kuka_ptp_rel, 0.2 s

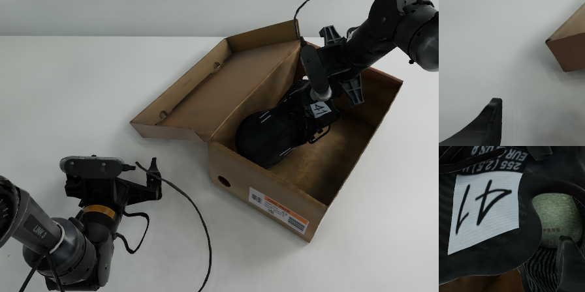R joints 11 129 -117 10 55 -105, 553 -171 109, 42 18 -89, 83 32 46, 17. L joints -32 116 -30 -27 -66 3, 402 189 44, 94 -3 -34, -4 -100 -1, 100. Camera 34 32 581, 61 -2 -79, 0 -100 2

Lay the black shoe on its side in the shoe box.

R: PTP_REL {A1 0.49, A2 0.44, A3 -1.56, A4 -3.66, A5 3.90, A6 1.18}
R: GRIP(24.8)
L: PTP_REL {A1 0.04, A2 -0.01, A3 -0.10, A4 0.01, A5 0.04, A6 0.02}
